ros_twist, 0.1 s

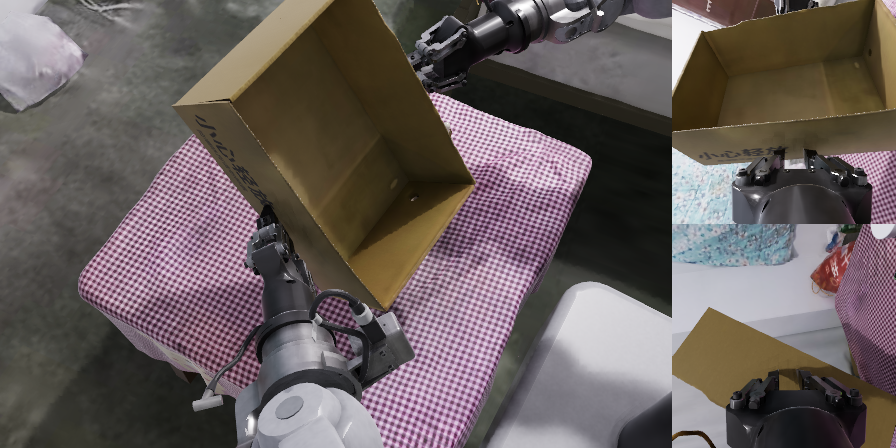R 535 -53 242, 45 89 -7, -17 1 -99, 22. L 544 170 243, 64 -68 -36, -47 2 -88, 23. Camera 284 457 869, 27 -43 -86, -85 -53 0

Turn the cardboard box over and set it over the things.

right_twist: {linear: {x: -0.033, y: -0.047, z: 0.082}, angular: {x: -0.02, y: -0.60, z: 0.26}}
right_gripper: {position: 0.022}
left_twist: {linear: {x: -0.027, y: -0.042, z: 0.075}, angular: {x: -0.09, y: -0.62, z: -0.19}}
left_gripper: {position: 0.022}
